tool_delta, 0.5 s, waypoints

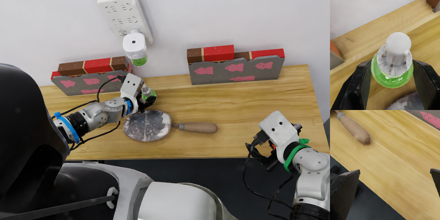R 119 606 221, -41 64 65, 81 -9 59, 80. L -190 673 404, 42 65 64, 84 -1 -54, 44. Camera 717, -17 88 45, 98 20 0

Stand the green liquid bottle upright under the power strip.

L507527538498500504456
